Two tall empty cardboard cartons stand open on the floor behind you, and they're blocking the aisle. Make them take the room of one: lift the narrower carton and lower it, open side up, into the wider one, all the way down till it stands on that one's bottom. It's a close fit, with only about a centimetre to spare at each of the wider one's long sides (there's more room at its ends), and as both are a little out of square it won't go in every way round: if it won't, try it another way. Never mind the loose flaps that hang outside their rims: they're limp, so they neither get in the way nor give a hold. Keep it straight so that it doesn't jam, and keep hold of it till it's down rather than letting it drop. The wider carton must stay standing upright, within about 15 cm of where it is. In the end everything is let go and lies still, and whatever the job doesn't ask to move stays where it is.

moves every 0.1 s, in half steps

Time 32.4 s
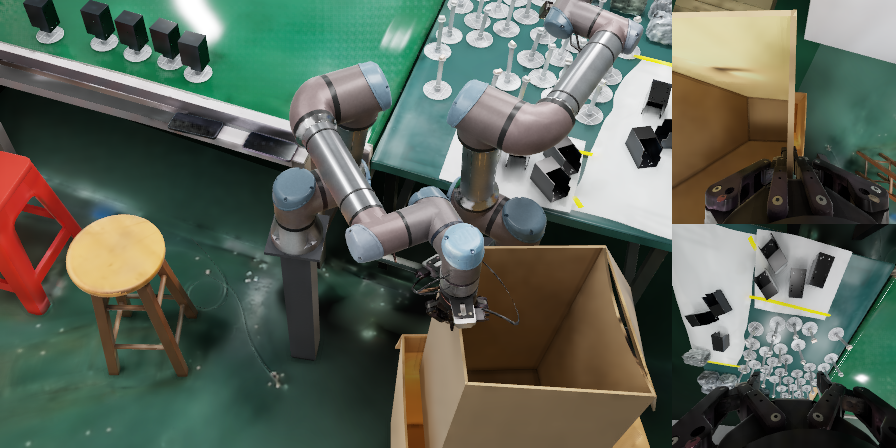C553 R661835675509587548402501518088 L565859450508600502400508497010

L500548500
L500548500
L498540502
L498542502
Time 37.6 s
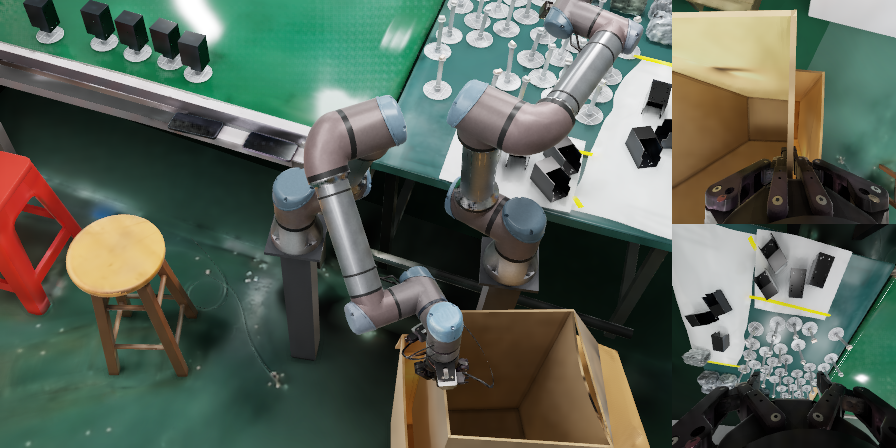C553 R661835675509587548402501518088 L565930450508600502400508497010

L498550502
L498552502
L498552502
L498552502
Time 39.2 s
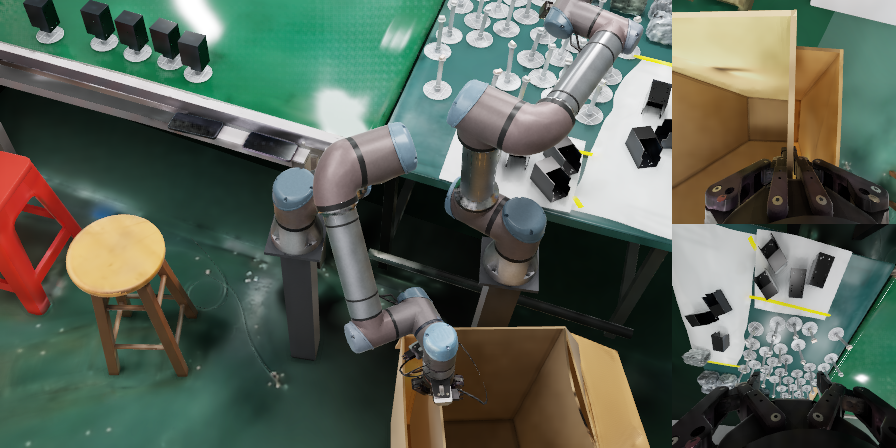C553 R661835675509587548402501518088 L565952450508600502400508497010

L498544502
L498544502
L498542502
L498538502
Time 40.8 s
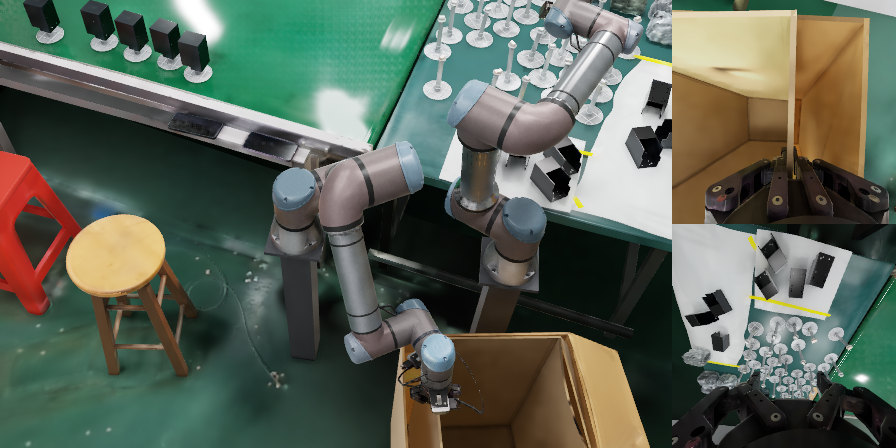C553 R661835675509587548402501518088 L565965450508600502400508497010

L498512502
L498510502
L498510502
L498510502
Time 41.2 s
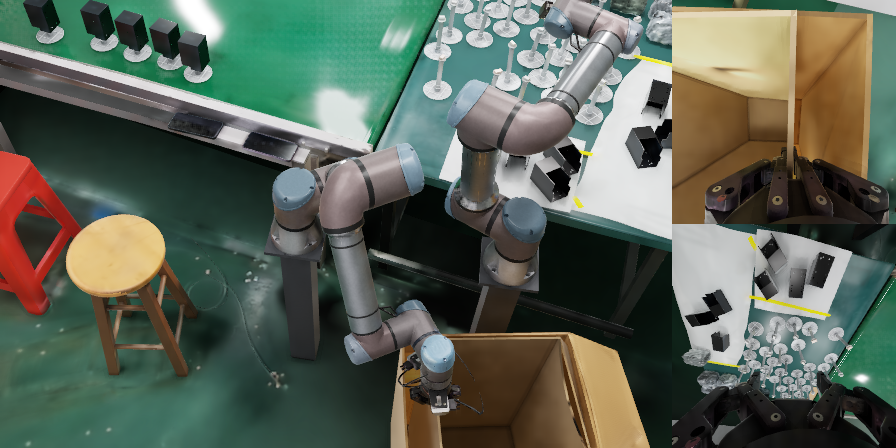C553 R661835675509587548402501518088 L565966450508600502400508497010

L498510502
L498510502
L498510502
L498510502
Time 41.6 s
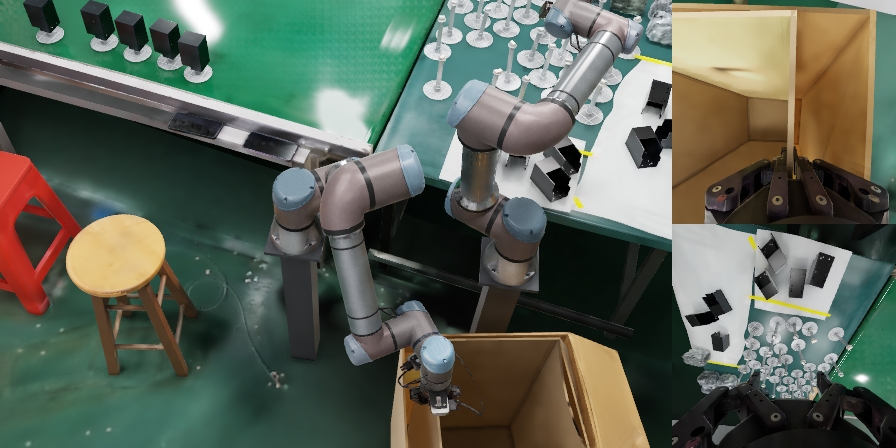C553 R661835675509587548402501518088 L565967450508600502400508497010

L498510502
L498510502
L498508502
L498506502
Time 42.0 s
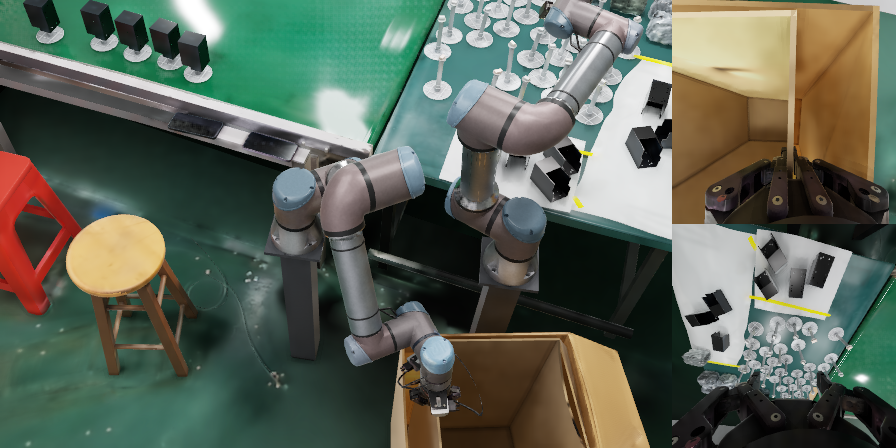C553 R661835675509587548402501518088 L565968450508600502400508497010

L498504502
hold
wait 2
L498500502500500500519
L500500502500500500519
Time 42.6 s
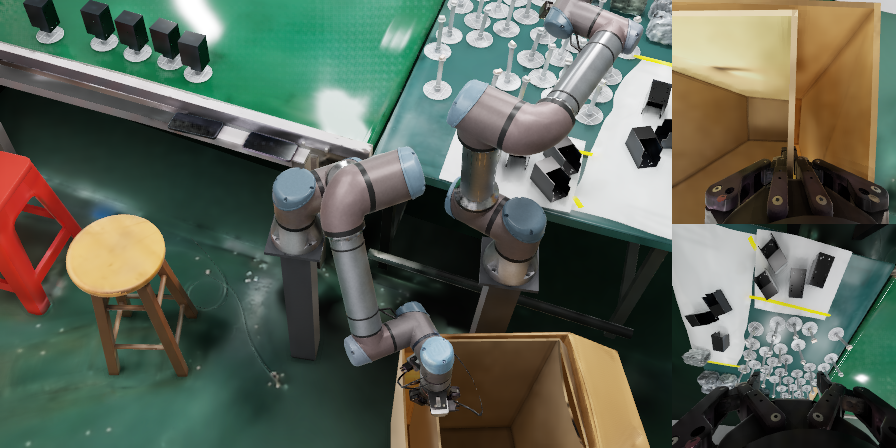C553 R661835675509587548402501518088 L565968450508600502400508497009

L500498500500500500520
L500496500500500500520
L500490500500500500510
L500484500
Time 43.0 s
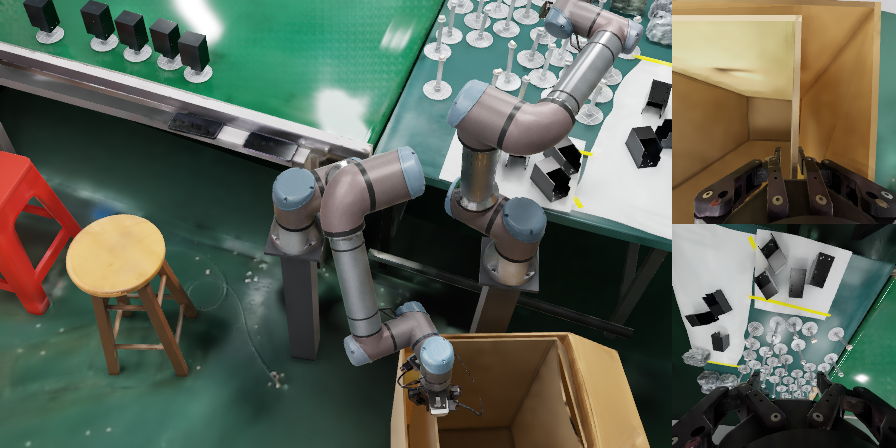C553 R661835675509587548402501518088 L565968450508600502400508497029

L500444500
L500406500
L500374500
L500352500
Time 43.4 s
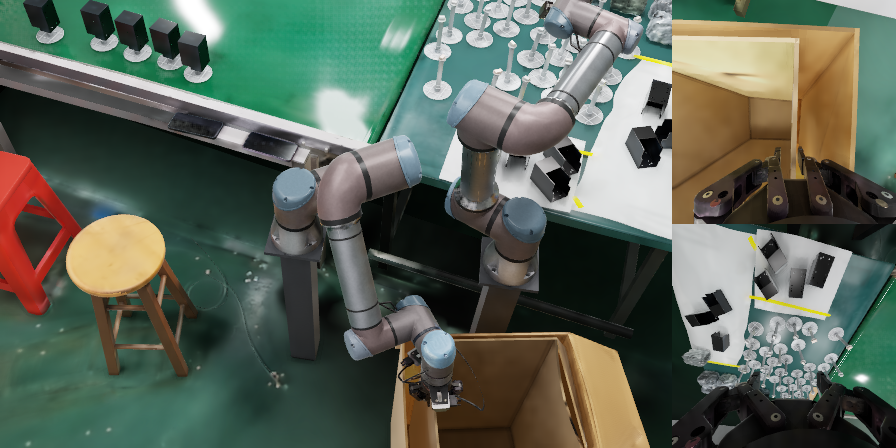C553 R661835675509587548402501518088 L565959450508600502400508497029

L500340500
L500334498
L500372498
L500410500
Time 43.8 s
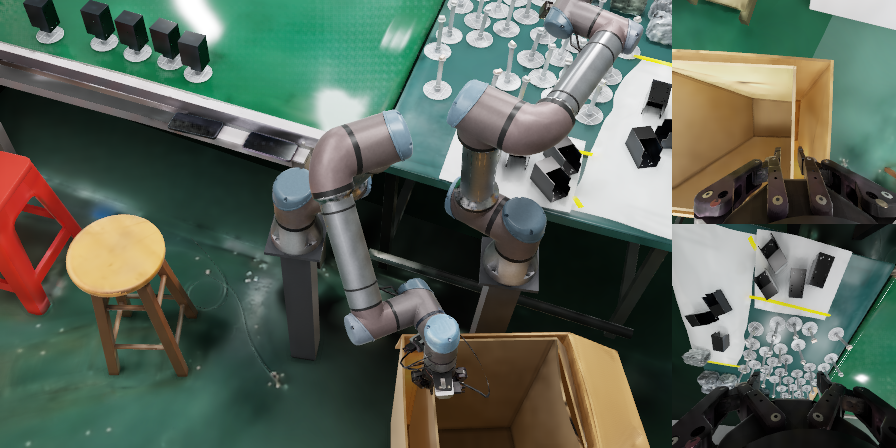C553 R661835675509587548402501518088 L565942450508600502400508497029

L500448500
L500474498
L500486498
L502492498
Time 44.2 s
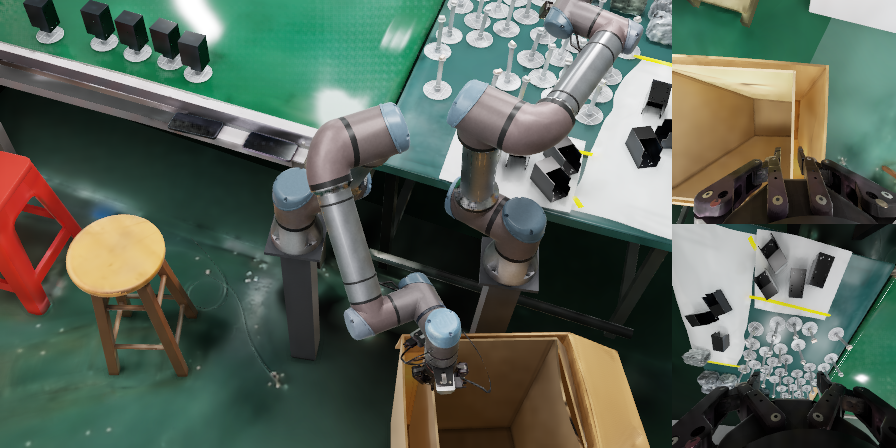C553 R661835675509587548402501518088 L565936450508600502400508497029

L502496498
hold
hold
hold
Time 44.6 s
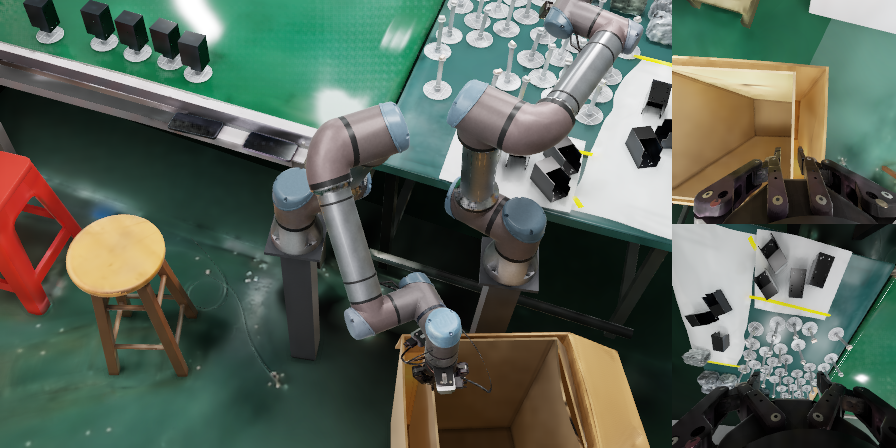C553 R661835675509587548402501518088 L565935450508600502400508497029

hold
hold
hold
hold
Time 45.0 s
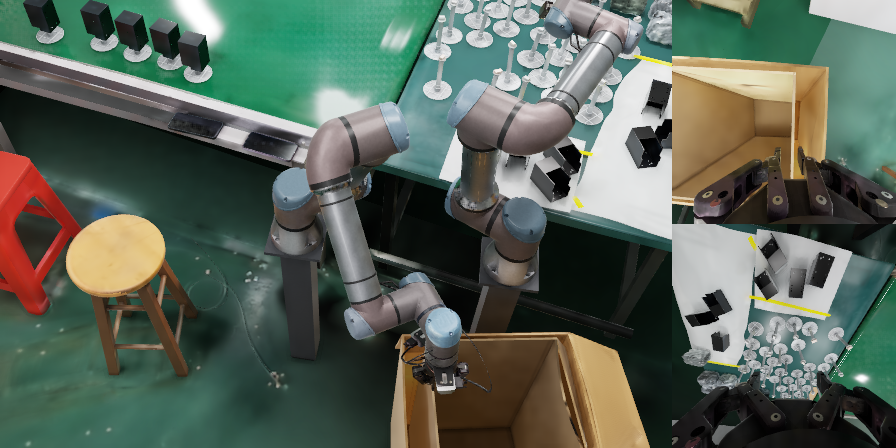C553 R661835675509587548402501518088 L565935450508600502400508497029

hold
hold
hold
hold
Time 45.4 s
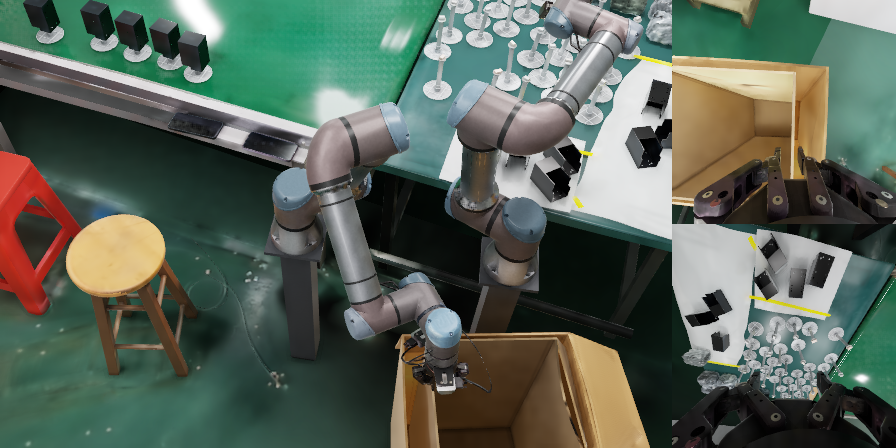C553 R661835675509587548402501518088 L565936450508600502400508497029

hold
hold
hold
hold
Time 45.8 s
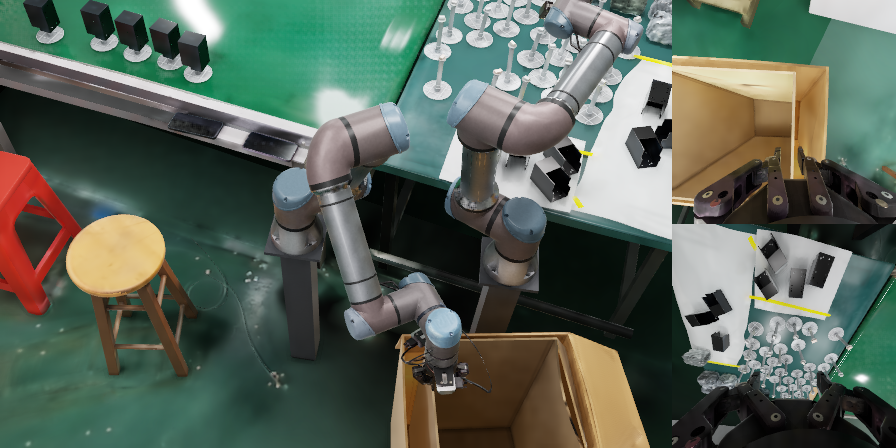C553 R661835675509587548402501518088 L565936450508600502400508497029

done
